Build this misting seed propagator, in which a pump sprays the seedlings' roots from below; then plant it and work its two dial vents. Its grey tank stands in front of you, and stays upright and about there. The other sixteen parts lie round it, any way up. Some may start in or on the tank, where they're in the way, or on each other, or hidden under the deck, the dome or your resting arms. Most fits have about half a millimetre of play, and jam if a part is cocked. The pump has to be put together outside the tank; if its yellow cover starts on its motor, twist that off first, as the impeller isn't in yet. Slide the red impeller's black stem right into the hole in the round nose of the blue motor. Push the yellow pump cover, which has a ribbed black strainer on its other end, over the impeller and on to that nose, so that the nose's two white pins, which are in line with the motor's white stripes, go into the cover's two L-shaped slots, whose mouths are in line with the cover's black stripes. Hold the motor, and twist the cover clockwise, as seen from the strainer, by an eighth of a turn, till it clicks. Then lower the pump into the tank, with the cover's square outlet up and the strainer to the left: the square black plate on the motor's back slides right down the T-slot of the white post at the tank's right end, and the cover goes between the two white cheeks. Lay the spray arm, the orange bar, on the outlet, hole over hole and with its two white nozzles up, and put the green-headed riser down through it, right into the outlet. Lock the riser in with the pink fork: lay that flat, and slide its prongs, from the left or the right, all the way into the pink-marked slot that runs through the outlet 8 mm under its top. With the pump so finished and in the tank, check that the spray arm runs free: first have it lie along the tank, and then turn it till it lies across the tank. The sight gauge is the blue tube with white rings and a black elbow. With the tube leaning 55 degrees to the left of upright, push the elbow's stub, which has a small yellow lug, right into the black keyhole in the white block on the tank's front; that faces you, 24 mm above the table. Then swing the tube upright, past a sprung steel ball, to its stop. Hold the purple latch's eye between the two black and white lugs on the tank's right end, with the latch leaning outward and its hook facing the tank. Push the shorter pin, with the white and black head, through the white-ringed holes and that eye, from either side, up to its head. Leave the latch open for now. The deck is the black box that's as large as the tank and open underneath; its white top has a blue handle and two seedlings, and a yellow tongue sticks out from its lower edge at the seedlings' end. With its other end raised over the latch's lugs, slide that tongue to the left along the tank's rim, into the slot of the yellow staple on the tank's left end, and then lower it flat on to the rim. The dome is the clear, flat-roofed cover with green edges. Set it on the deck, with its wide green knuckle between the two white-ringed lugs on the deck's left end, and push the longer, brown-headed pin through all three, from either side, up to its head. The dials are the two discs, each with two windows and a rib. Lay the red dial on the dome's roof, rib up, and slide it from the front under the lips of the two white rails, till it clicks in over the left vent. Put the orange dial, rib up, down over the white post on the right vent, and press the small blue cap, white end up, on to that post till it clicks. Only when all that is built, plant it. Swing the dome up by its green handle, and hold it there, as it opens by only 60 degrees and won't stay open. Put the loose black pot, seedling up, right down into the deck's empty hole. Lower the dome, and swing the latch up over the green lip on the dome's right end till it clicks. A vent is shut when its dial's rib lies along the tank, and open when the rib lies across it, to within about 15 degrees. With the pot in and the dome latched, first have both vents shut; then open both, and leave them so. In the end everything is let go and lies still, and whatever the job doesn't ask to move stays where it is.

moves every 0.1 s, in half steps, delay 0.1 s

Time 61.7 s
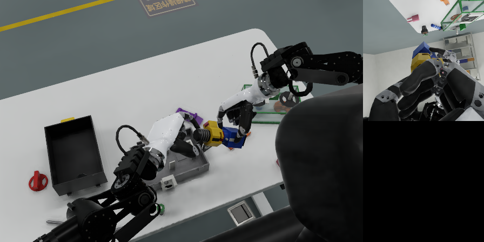C556 R531691369450551430445543571040e613621354 L511681364590539521484484597029e434649279

L508506502e504490514
L508506502e503488516
L509502505
L509504505
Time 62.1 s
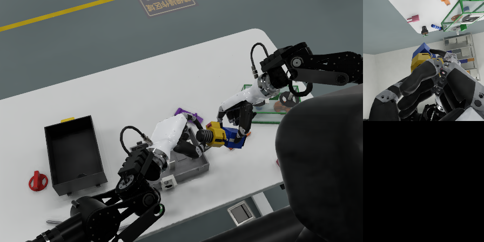C556 R531691369450551430444543571040e613621354 L513682364590539521484484597029e435648281

L508506502
L508506501
L510508501
L513508500e506492514
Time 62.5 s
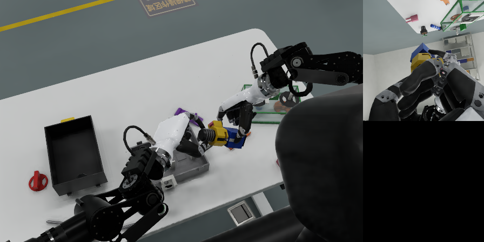C556 R531691369450551430444543571040e613621354 L514683365589539522483484597029e436648283

L511508499e504488514
L510506501
L510506501
L511508499
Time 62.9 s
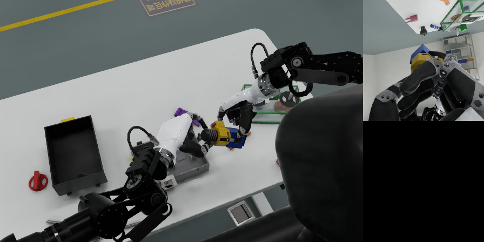C556 R531691369450552430445543571040e613621354 L516683366589539522483484597029e437647285

R496498499 L509506497
R495498496 L500500500500500500490
R495498496
R495498496
R495498496
R495498496
R495498496 L503500499510506503490
R495498496 L503502499518510504490
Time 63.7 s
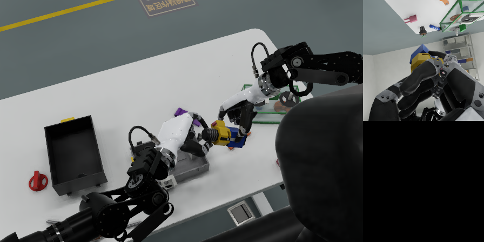C556 R531691370450552431445543572040e613621354 L516683366589540522484480597029e437648285

R495498496 L503502499520512502490
R496498494 L503502499522514505490
R496498494 L503502499522514505490
R496498494 L501502498522512505490
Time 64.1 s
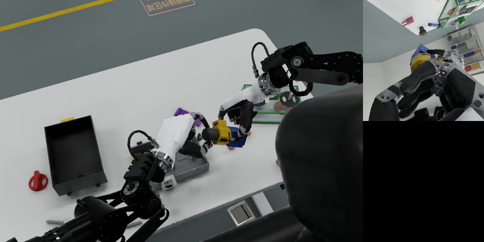C556 R531691370450552431445543572040e613621354 L516684367590539520494465593029e437650283

R496498494 L501502498522512505490
R496498494 L501502498522514505490e504528482
R496498494 L503502499522514505490e506532481
R497500495 L503504499518512502490
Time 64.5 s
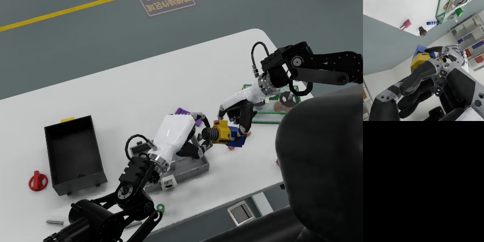C556 R531691370450552431445543572040e613621354 L516683367590540518505450586029e437653281

R498500493 L503504497520512502490
R498500493 L503502499522512505490
R498500493 L504502499520512504490
R497500495 L504502499520514504490e516534488
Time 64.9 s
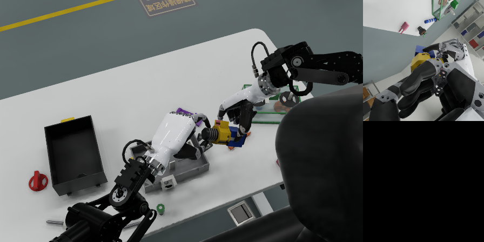C556 R531691370450552431445543572040e613621354 L516683367590540517513437577029e439656280

R497500495 L504502499522514505490e519540487
R498500493 L505506497521512500490
R498502493 L505506497520512502490
R498500493 L505504497522514505490
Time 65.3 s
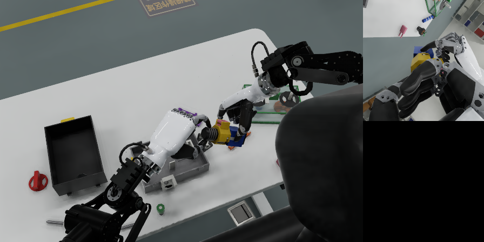C556 R531691370450552431445543572040e613621354 L516683367590540515522426564029e441661279

R498500493 L505502497511508504490e517520499
R498500493 L506502500e510516495
R500500494 L505502497
R497500495 L505502497
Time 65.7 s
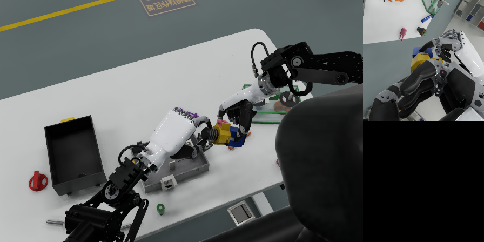C556 R531691370450552431445543572040e613621354 L516684367590542514526424559029e443663279

R497498495 L505500497
R497498495 L504500499
R497498495 L504500499
R497498495 L504500499
R497498495 L503500499500500500529
R497498495 L498502499500500500529
R497498495 L498502499500500500521
R504504501 L497502501498498499506e504510493
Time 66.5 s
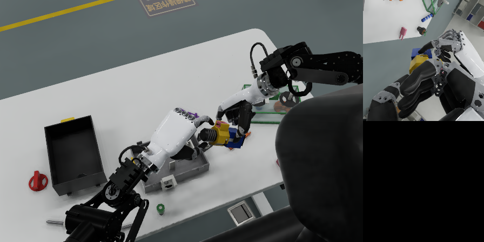C556 R530690369450551430444543571040e613621354 L516684366590542514526423559048e442663277

R506504502 L483476476e480498464
R504502501 L469452446
L469470460
L479496487
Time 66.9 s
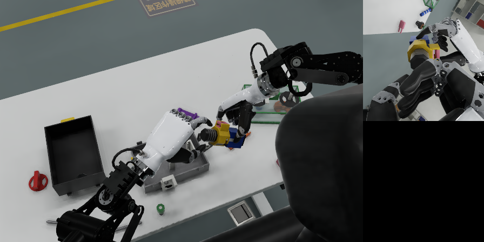C556 R530691369450551430444543571040e613621354 L513677360590541514526423559048e439662273

L494504500
L496502501
L496502501
L497502501
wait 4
R490500499501504515490 L496476501490492493500
R480500498501508530490 L491452501478486484500
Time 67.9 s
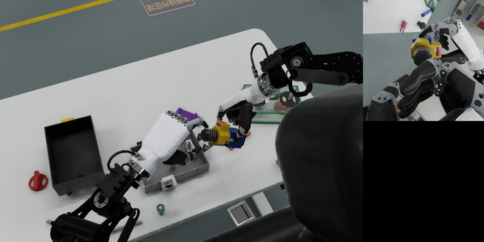C556 R529691369447550431443540572040e615622354 L512676360590540516522425563048e437660270

R480500498499510535490 L490448499476484484500
R480500498499510535490 L487456500476482484500
R478500495501512536490 L490470499474482483500
R478502495501512536490 L492484499474482483500
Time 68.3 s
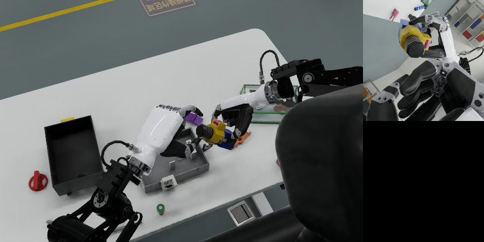C556 R525690369431534436441524577040e621627351 L509667361593531521503437578048e434658267

R478502495499510535490 L492492499474484483500e502510486
R478502495500510534490 L492494499475484481500e504512489
R478502495500510534490 L494498498473482481500
R479502493499510535490 L496496499475482481500
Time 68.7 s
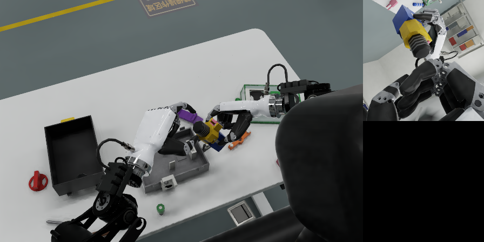C556 R520690368420515442442509581040e624634349 L506666361593524528485455588048e434659265

R477502495501510536490 L496496499475484481500
R476504496501510536490 L496498501475484481500
R477504495499510535490 L496510501475482481500
R478504495500510532490 L497518501478484483500
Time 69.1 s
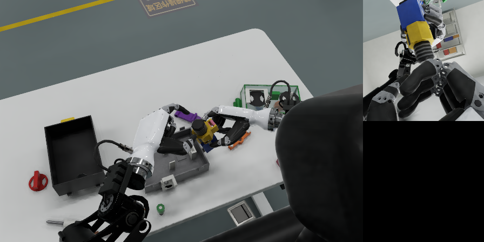C556 R515690367415494448448494585040e624642348 L504667362591518537468475591048e435660265

R484502497500506521490 L500516500487492489500
R488502498500504515490 L500512500490494493500
R489500501500504513490 L499514502492494493500
R492500499501504511490 L502512501494494494500
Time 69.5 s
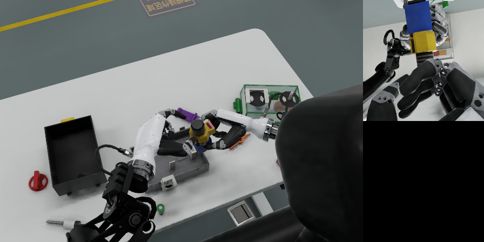C556 R513690367415483451452488587040e622650347 L504670362590516541461485591048e436661266

R494498500501502509490 L500512500493494496500e497492510
R494498500499502508490e499528489 L500510500493496496500e493488510
R494500500499502508490e500530487 L497504503497496497500
R494502498499504508490 L497508503495496496500
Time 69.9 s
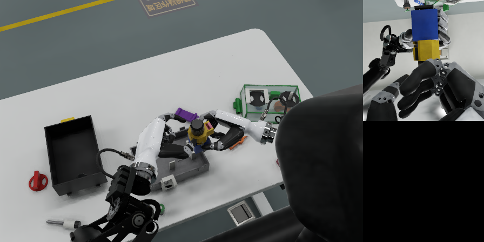C556 R512690367415479452454485588040e621653346 L504673362589515543458491590048e436661267

R494500498501502509490 L499510502495498496500
R496498499 L499504502
hold
hold
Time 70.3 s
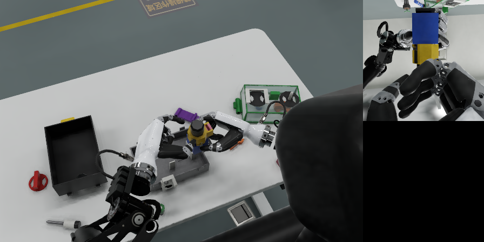C556 R511690366415475453456484588040e620656345 L503674362589515544457494590048e437662267

hold
L511502506
L518504508501500498500
L522502509
L518500508
